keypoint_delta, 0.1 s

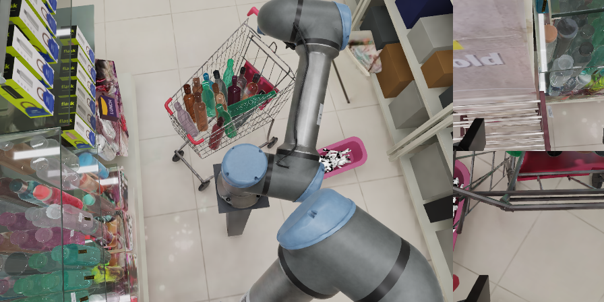R 322 1259 962, 0 100 -1, -66 0 75, 87. L -250 578 -340, -48 88 -6, -10 2 99, 88. Camera 1015, 0 94 35, 100 0 0

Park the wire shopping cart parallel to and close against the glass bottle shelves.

R501499501503500497497500504
